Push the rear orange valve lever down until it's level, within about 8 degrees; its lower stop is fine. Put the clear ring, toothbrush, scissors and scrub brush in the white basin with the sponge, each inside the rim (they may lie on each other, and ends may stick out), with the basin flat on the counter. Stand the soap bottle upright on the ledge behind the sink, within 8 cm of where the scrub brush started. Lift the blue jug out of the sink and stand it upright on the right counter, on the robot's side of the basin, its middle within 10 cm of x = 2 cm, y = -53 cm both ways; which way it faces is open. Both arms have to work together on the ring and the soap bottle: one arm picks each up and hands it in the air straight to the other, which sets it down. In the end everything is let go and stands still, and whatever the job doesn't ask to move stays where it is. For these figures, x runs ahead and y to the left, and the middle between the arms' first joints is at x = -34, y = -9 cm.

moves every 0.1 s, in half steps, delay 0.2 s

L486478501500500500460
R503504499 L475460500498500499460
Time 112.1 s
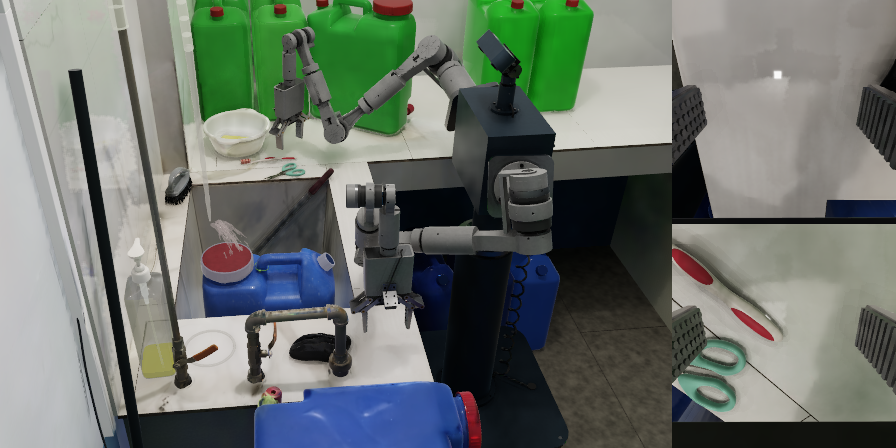C534 R463765743496600502561500580082e498746729 L523765535501600497400501490082e516741576

R503504499 L463454501498508499460
L454454501501516498478e481438531
L458460503501526498500e486440535
L462468507500534500500
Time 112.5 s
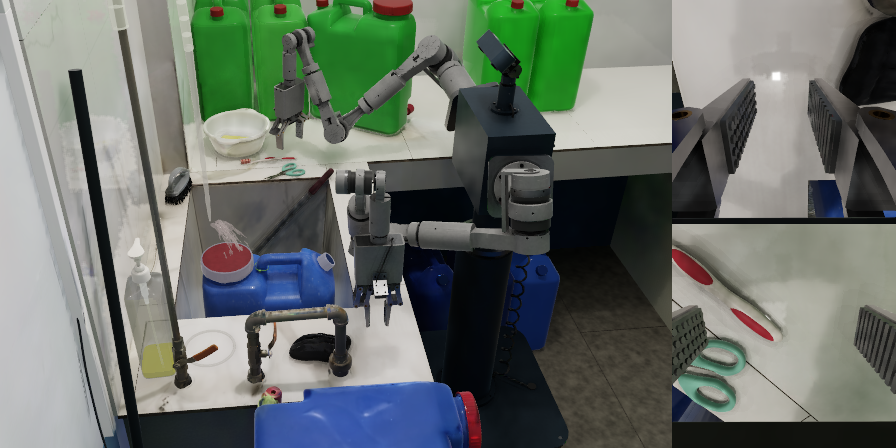C534 R463765743496600502561500580082e498746729 L517757535501600497400501494029e513735577

L467474503498534499500
L468474501501534498500
L466474500501536498500e493460517
L466474500499536497500e496460520
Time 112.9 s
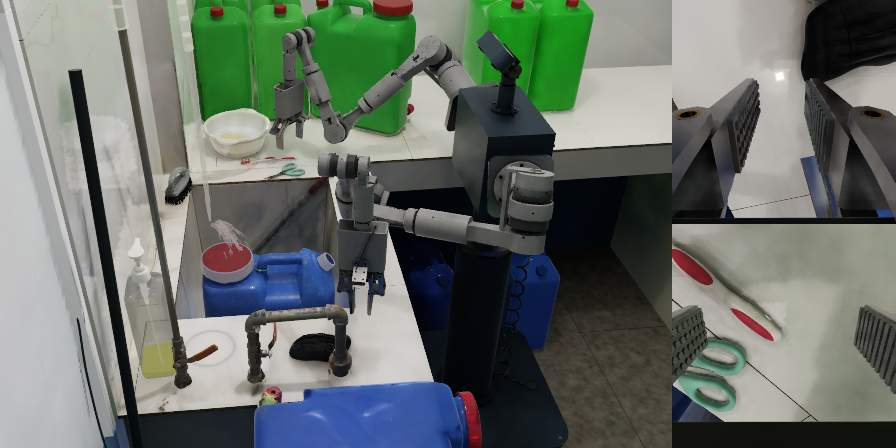C534 R463765743496600502560500580082e498746729 L509750536500600497402501518028e511725581

L463474506501536498500
L464476504500534500500
L465476502498534499500
L465476502498536499500
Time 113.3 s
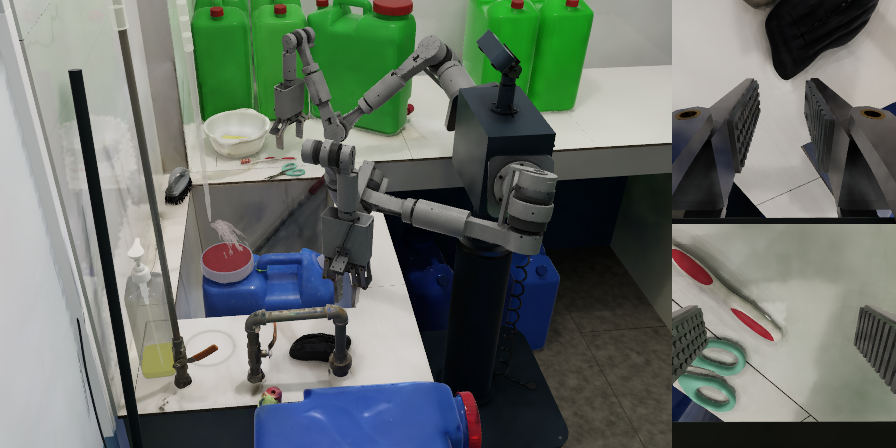C534 R463765743497600502560500580082e498746729 L502744538500600498410501544028e509717583

L463476501501536498500
L463476501501536498500
L465476502498536499500
L465476502498534499500
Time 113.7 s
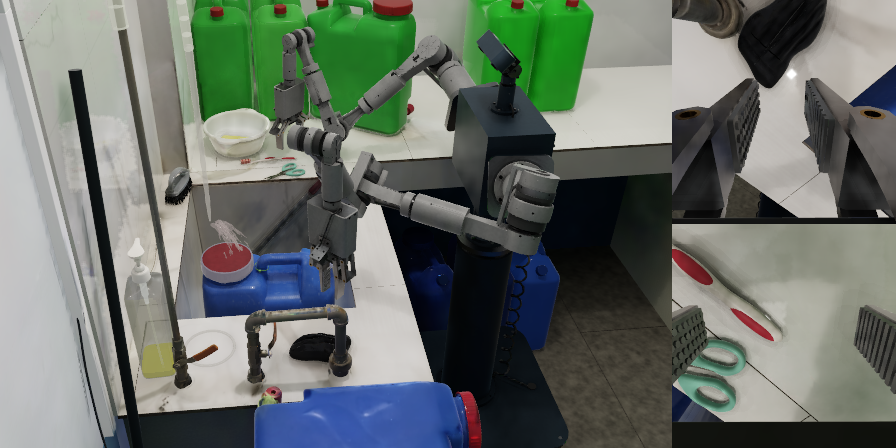C534 R463765743497600502560500580082e498746729 L493738538500600498427501569028e508711583

L463476501501534498500
L463476501501536498500
L463478501498536499500
L463478501498536499500
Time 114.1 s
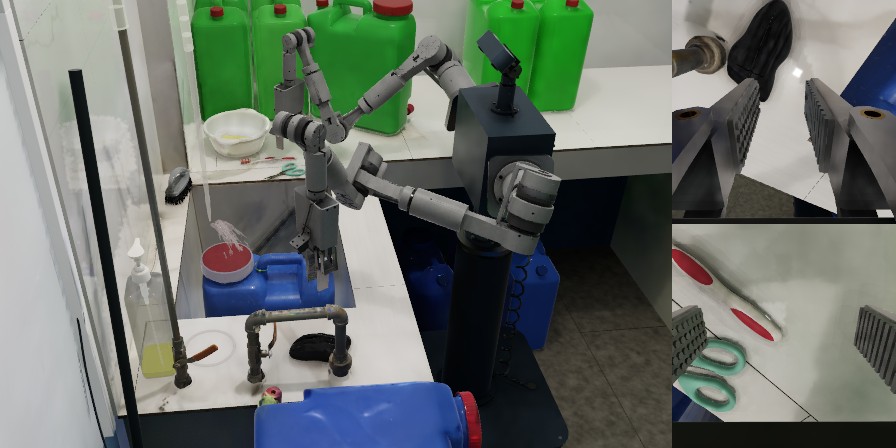C534 R463765743497600502560500580082e498746729 L487733539500600498445501584028e507705582

L462476503500536500500
L462476503500534500500
L462478503499534497500
L463478501499536497500
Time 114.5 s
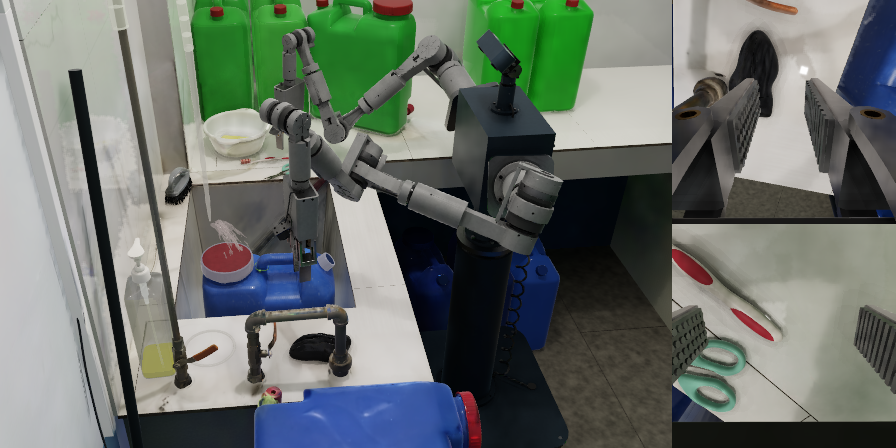C534 R463765743497600502560500580082e498746729 L478727539499600498473502596028e506698580

L463478501500536500500e495478475
L462478503500534500500e494478472
L462478498498534499500
L463478501500536500500
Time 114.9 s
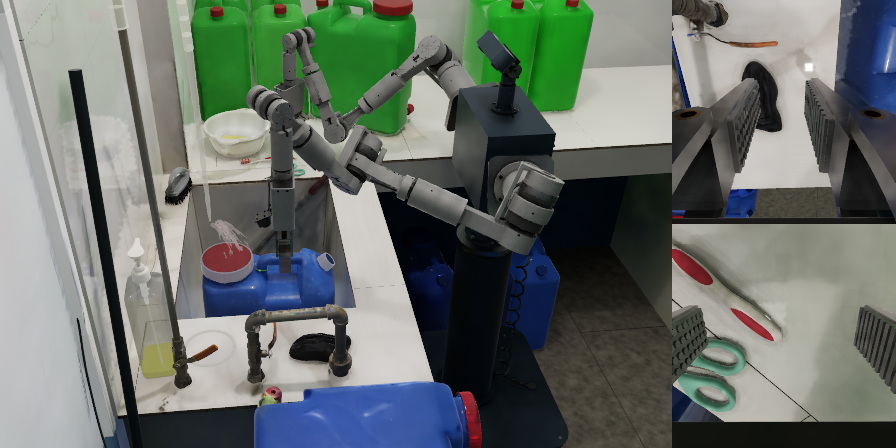C534 R463765743497600502560500580082e498746729 L471723540499600498497502600028e506693576

L478488502501520498500
L493498501
hold
hold
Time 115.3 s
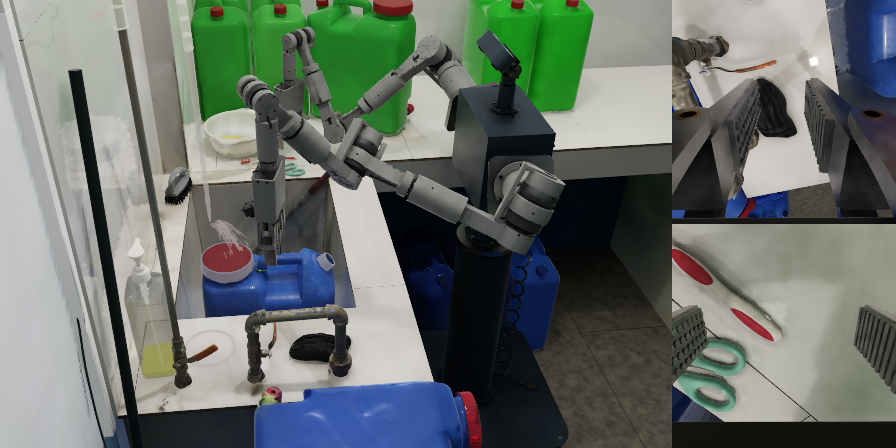C534 R463765743497600502560500580082e498746729 L466719540499600499516501599028e505688573

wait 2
L486516497497510501500e499510497
L454550489496536500500e495524488
L419592487495564497500e492538473
L404628497498582495500e490548463
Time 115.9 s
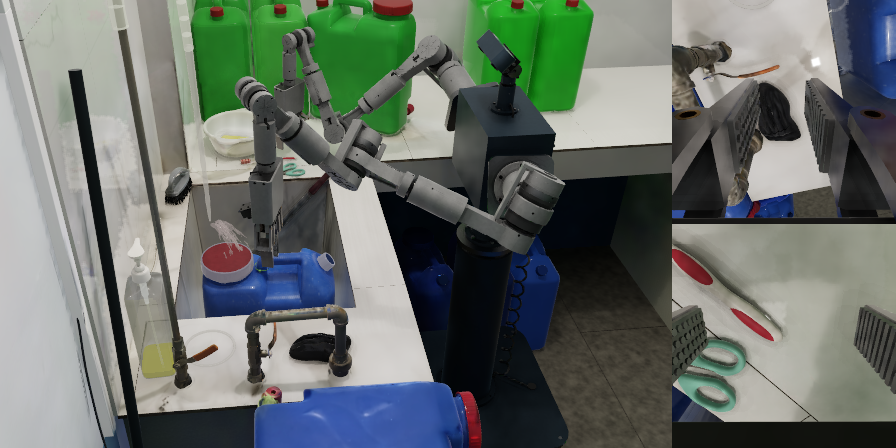C534 R463765743497600502560500580082e498746729 L463721539498600498523503597028e505689572

L410642512503584495500e491552461
L434630522506568497500e495546466
L465586520506542497500e498530478
L489536508502516496500e498510490
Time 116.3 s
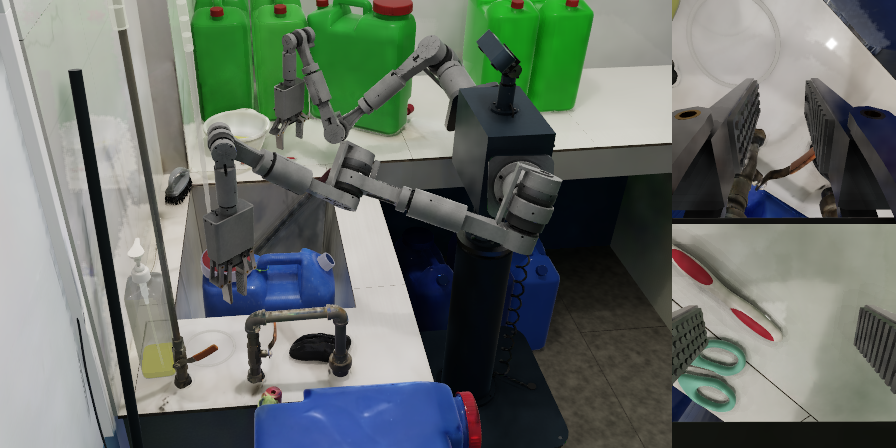C534 R463765743497600502560500580082e498746729 L443747540498600498573503569028e503698566

L500508500
L500500500
hold
hold
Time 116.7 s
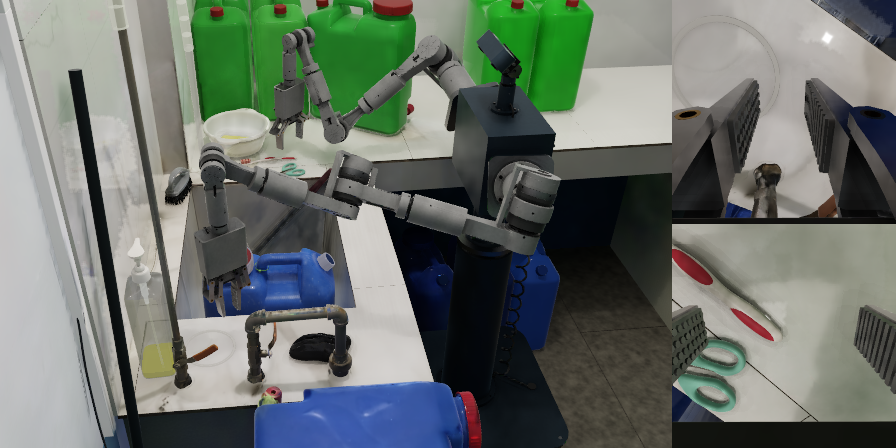C534 R463765743497600502560500580082e498746729 L441755542500600500581500559028e503702563

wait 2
L497534496e502526505
L498598487e505572507
L506614485e510584507
L508562493e506548505
L503514499
hold
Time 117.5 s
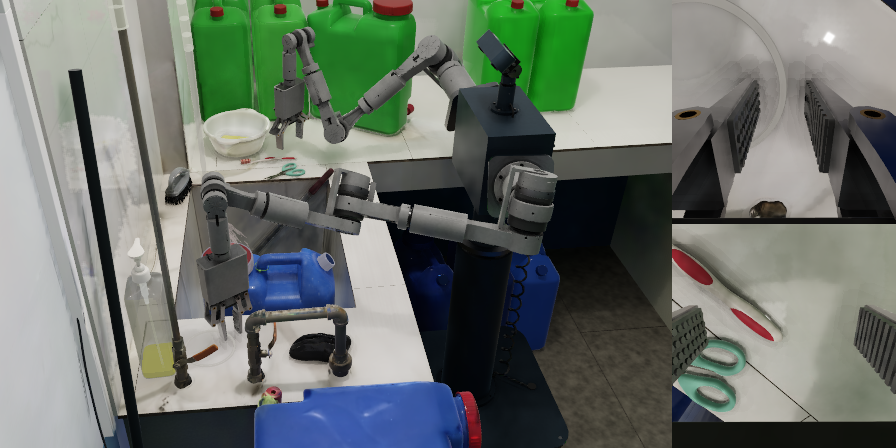C534 R463765743497600502560500580082e498746729 L441771540500600500581500559028e504712564

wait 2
L500502500
L500504500
L500506500
L500506500
L500506500e503518486
L500506500e502520483
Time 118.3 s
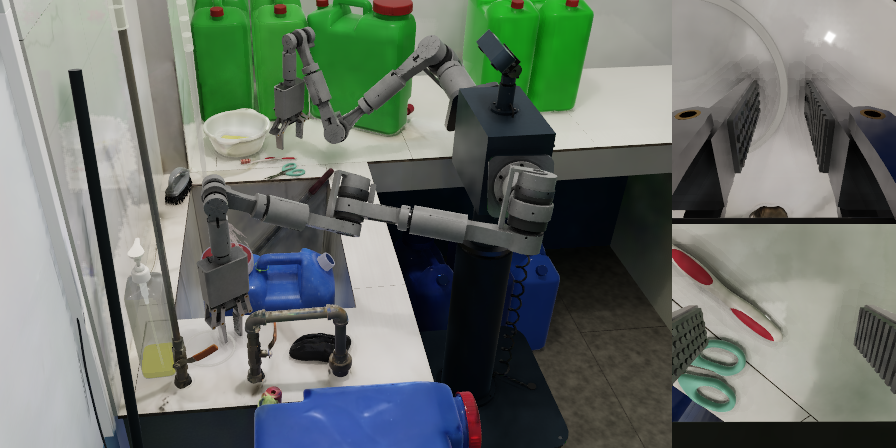C534 R463765743497600502560500580082e498746729 L441771540500600500581500559028e504713564

L502506492
L502504496
L501504498
L500506500
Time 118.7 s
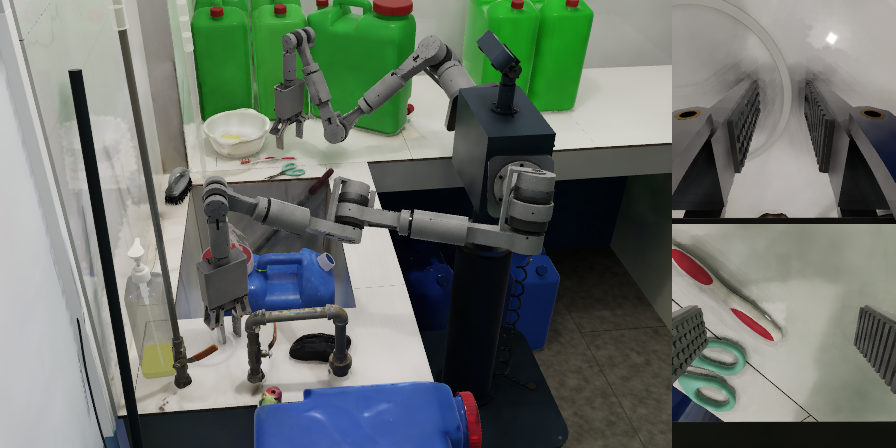C534 R463765743497600502560500580082e498746729 L440773540499600500581501558028e504715562

L500506500
L500506500
L500506500
L500500500
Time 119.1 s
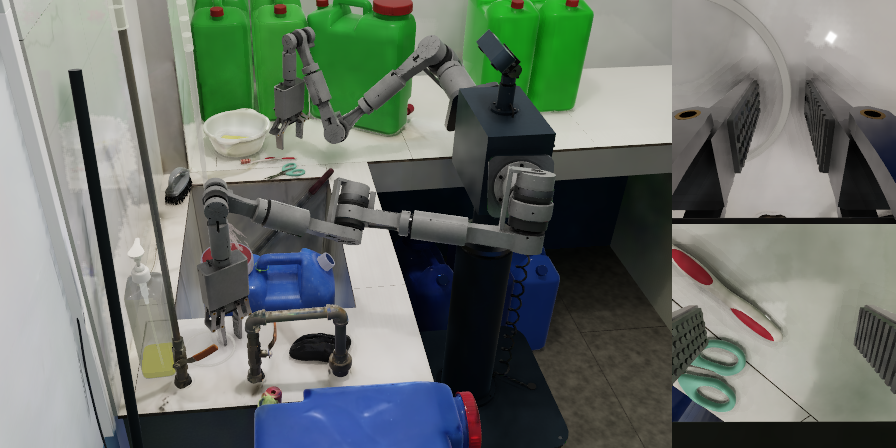C534 R463765743497600502560500580082e498746729 L440773540500600500581500559028e504716562

L500500500
hold
hold
L500500500500500500472
L500500500500500500472
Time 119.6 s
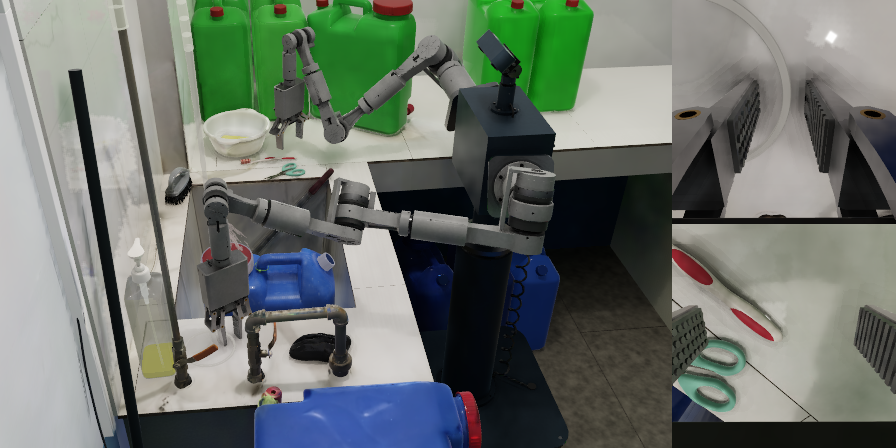C534 R463765743497600502560500580082e498746729 L440773540500600500581501558028e504716562

L498486521500500500482
L497472544
L493456560
L492450566
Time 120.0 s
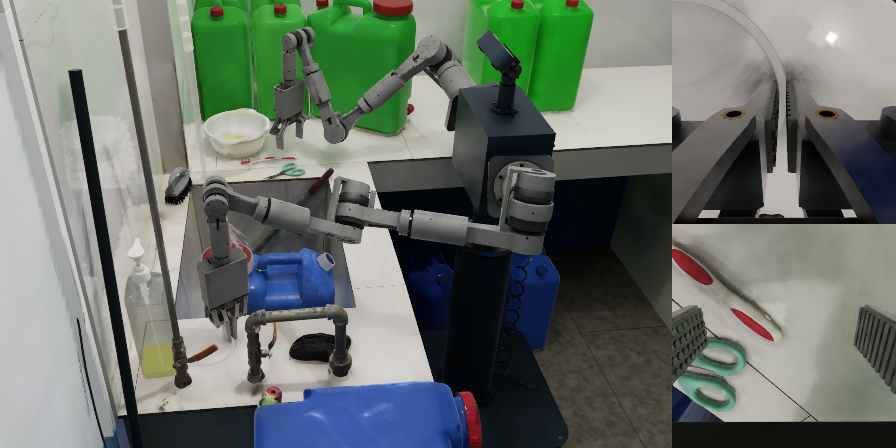C534 R463765743497600502560500580082e498746729 L440772542500600499581501559005e504715563

L496472541
L498492512
hold
hold
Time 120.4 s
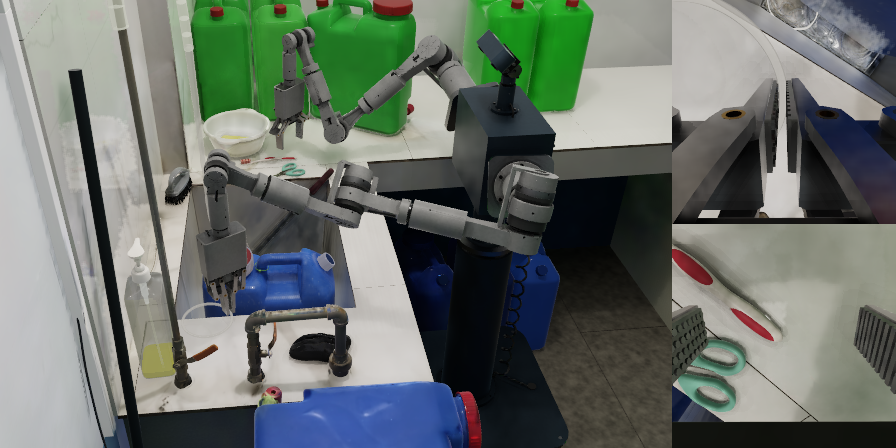C534 R463765743497600502560500580082e498746729 L439764552499600500581501558005e504709568

L503496511505506498496e500496500
L515490544516522495496e498490499
L531478582531542492496e498484499
L545458607545560492496e498476499
L557438620552570496496e498470499
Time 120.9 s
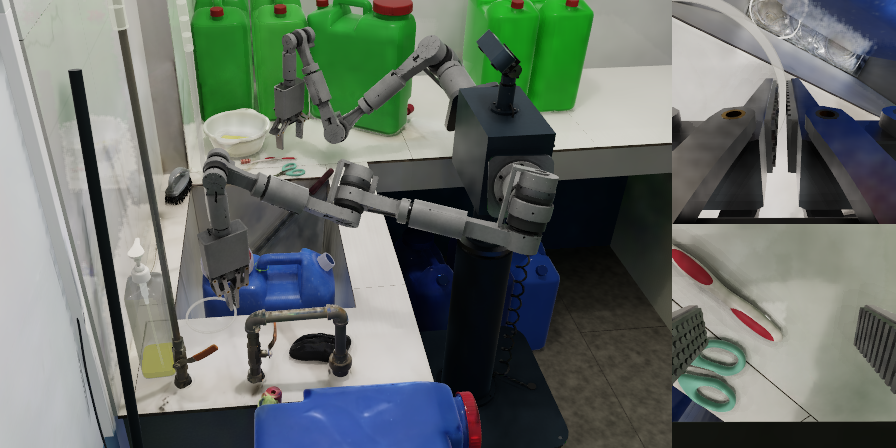C534 R463765743497600502560500580082e498746729 L442763559503600509587493548005e504708567

L562422618555576502496e497470501
L566414602555576507496e498470499
L562414580550566508496e499472497
L550430556538552509496e499478497
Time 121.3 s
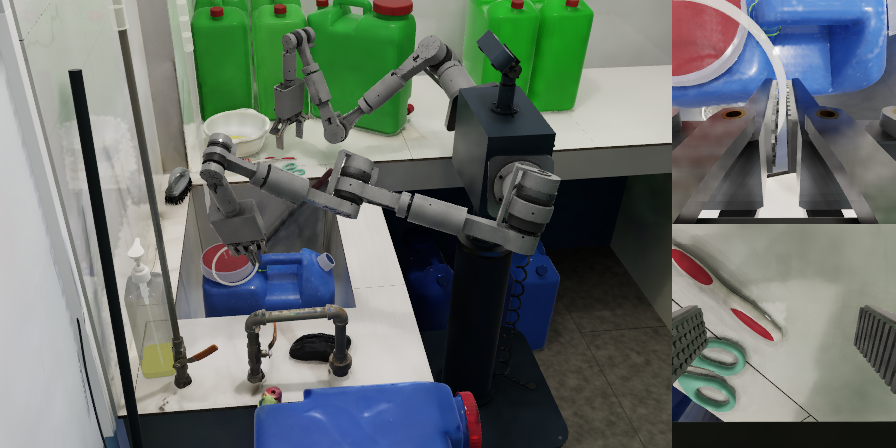C534 R463765743497600502560500580082e498746729 L455750583519590540598484490005e504703567

L530456529523532508496e500486500
L511484510508512502496e500494500
L502496501
hold
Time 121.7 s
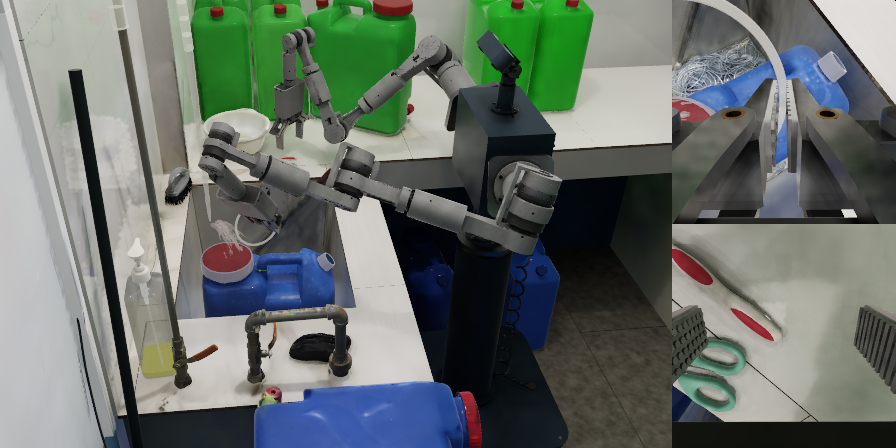C534 R463765743497600502560500580082e498746729 L463738593530580552590495456005e503699567

hold
hold
L498500508504502502496e500506504
L492500523513508509496e501512507
L486500544526514518496e502522510
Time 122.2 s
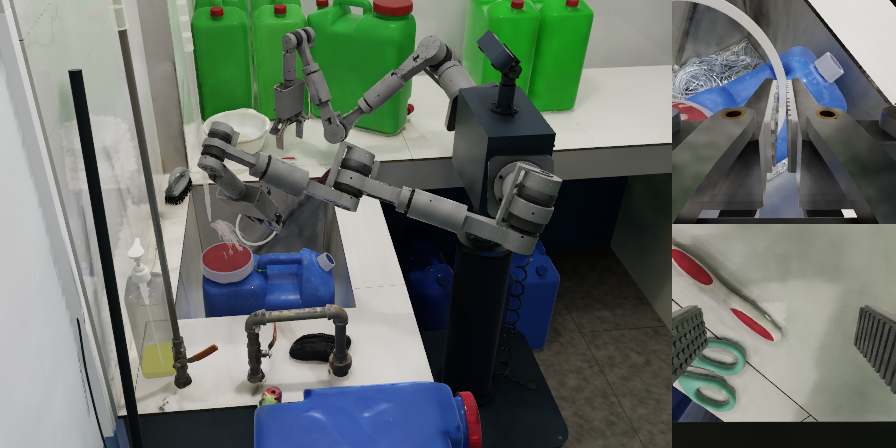C534 R463765743497600502560500580082e498746729 L464738594531580552589495455005e503698567

L479498566536520526496e501532514
L475492582543524534496e503536515
L474480588550526542496e506542519
L475470591556524548496e508546520
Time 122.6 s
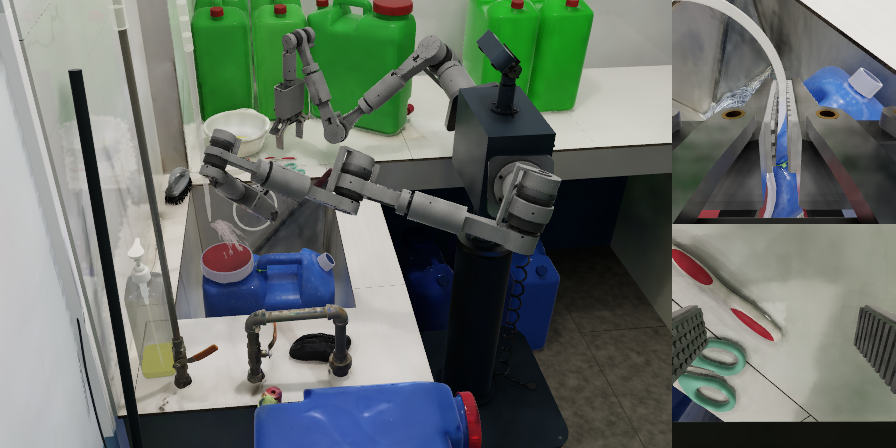C534 R463765743497600502560500580082e498746729 L460736605525571566581521446005e504703569

L476458589559522551496e509550521
L478450581557518555496e512550520
L482440569556514557496e512548520
L486436556553508553496e513546518
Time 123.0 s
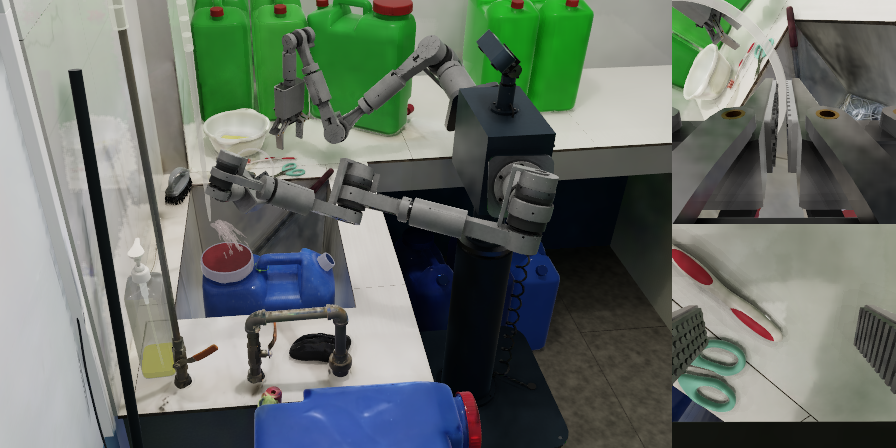C534 R463765743497600502560500580082e498746729 L454728624517546587553570453005e505712573

L490434540549504548496e514544516
L493440526542500545496e513536514
L494448515533498536496e511530513
L497462510525498525496e509522509
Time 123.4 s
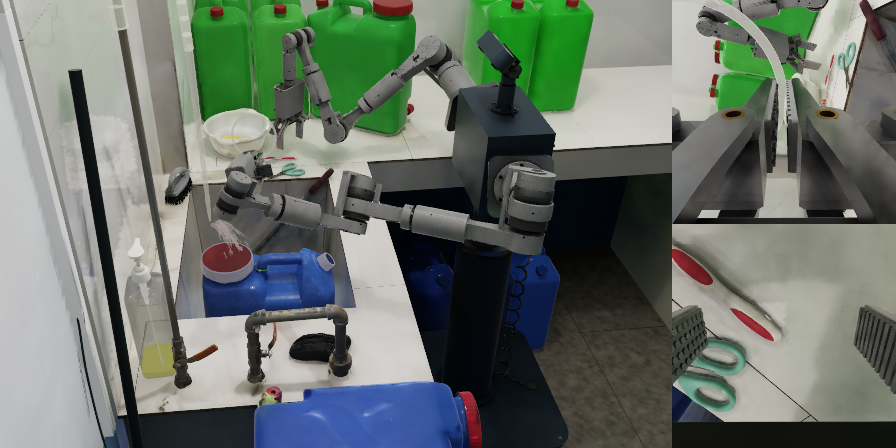C534 R463765743497600502560500580082e498746729 L451713635510515598516597484005e508721577

L498478504515498515496e506514505
L500494500506498505496e503508504
hold
hold
